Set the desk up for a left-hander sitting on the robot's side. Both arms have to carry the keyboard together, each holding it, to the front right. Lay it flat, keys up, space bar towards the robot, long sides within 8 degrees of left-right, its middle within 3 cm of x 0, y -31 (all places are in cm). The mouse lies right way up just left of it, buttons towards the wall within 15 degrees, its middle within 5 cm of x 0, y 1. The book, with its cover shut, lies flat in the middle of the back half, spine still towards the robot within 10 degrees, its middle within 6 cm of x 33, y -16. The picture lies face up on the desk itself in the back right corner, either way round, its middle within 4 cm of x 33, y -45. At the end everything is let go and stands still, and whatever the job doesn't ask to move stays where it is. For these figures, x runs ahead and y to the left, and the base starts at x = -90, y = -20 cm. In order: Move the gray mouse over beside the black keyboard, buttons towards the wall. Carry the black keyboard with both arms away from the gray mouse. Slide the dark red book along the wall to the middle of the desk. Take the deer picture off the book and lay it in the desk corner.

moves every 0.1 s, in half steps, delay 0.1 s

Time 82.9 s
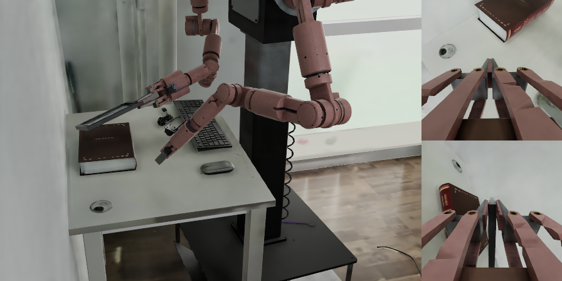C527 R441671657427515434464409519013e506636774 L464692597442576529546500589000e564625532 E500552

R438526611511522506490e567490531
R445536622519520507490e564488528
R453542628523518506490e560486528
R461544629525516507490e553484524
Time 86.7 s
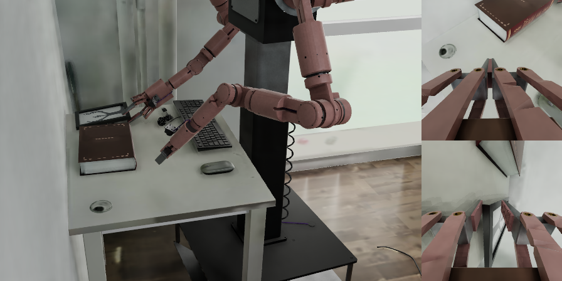C527 R422709712420549465452413488034e529632779 L464692597442576529546500589000e564625532 E500552

R519500505
R525500507
R521502506
R514490503501500498515
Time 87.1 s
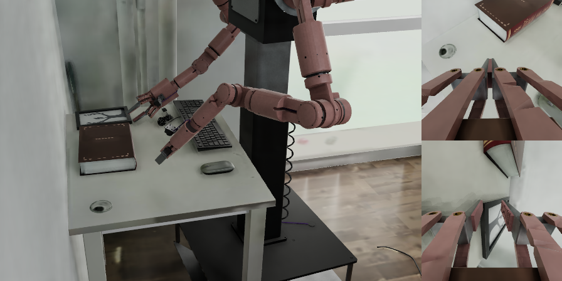C527 R426709713420549465452413488034e532631781 L464692597442576529546500589000e564625532 E500552

R512480502501500498515
R514478503500500500510
R513478505
R513478505
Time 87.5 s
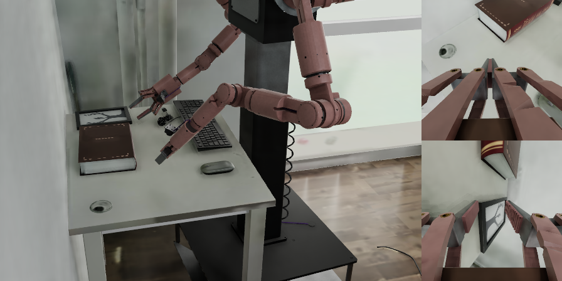C527 R429704714420549464452413487048e537628781 L464692597442576529546500589000e564625532 E500552

R510482502
R506482500500500500517
R506476502500502500517
R508474503498502499511
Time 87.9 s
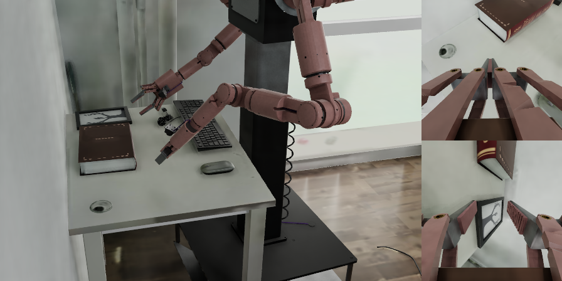C527 R431700714420549464452413487059e541626781 L464692597442576529546500589000e564625532 E500552

R508476503
R506476502
R506474502
R506474502
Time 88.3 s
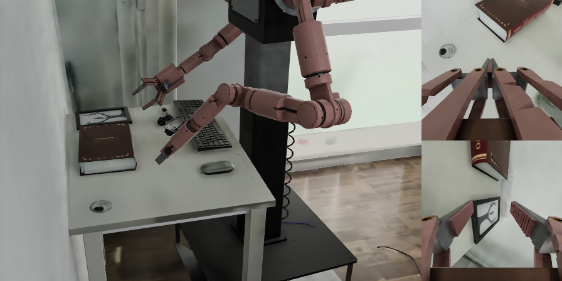C527 R432694714420549464452413488064e545623781 L464692597442576529546500589000e564625532 E500552

R506480502
R504492501
hold
hold
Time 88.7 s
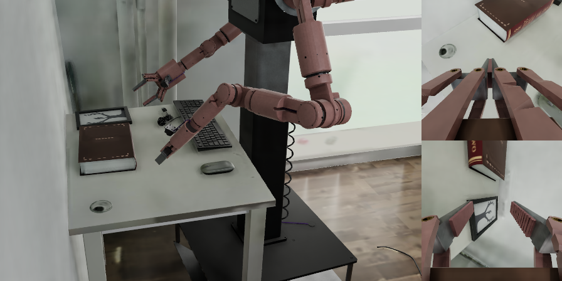C527 R433690715420549465452413488064e547621780 L464692597442576529546500589000e564625532 E500552

hold
hold
hold
hold
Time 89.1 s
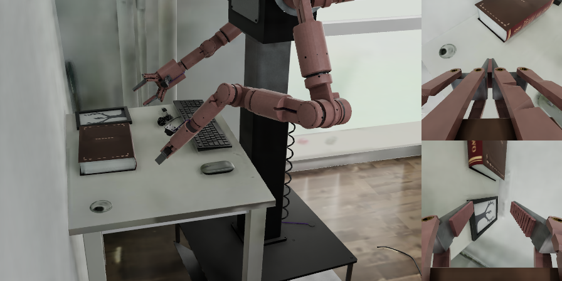C527 R433690715420549465452413488064e547621780 L464692597442576529546500589000e564625532 E500552

hold
hold
hold
hold
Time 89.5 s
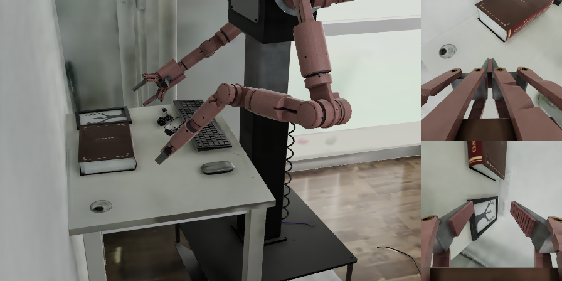C527 R433690715420549465452413488064e547621780 L464692597442576529546500589000e564625532 E500552

hold
hold
hold
hold
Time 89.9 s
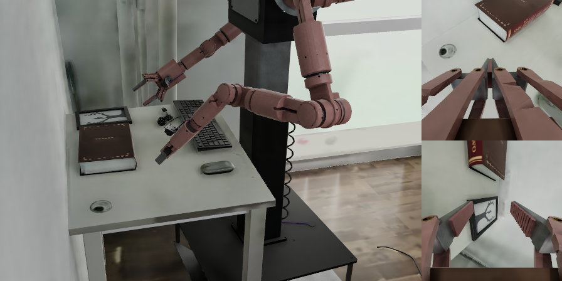C527 R433690715420549465452413488064e547621780 L464692597442576529546500589000e564625532 E500552

done
